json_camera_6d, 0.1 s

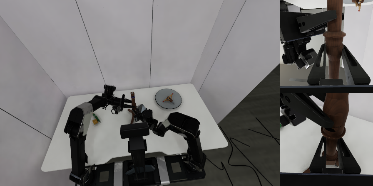R -37 114 822, -62 -44 65, 77 -49 40, 22. L -46 78 786, 96 19 22, 0 -75 66, 29. Camera 809, -3 -66 -75
{"right": {"position": [-0.037, 0.114, 0.822], "rotation": [-0.143, -0.750, -0.645, 0.772, -0.492, 0.402], "gripper": 0.022}, "left": {"position": [-0.046, 0.078, 0.786], "rotation": [-0.292, 0.632, 0.718, -0.004, -0.752, 0.660], "gripper": 0.029}}

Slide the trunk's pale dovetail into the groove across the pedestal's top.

{"right": {"position": [-0.037, 0.114, 0.822], "rotation": [-0.143, -0.750, -0.645, 0.772, -0.492, 0.402], "gripper": 0.000}, "left": {"position": [-0.046, 0.078, 0.785], "rotation": [-0.292, 0.636, 0.714, 0.003, -0.746, 0.665], "gripper": 0.042}}
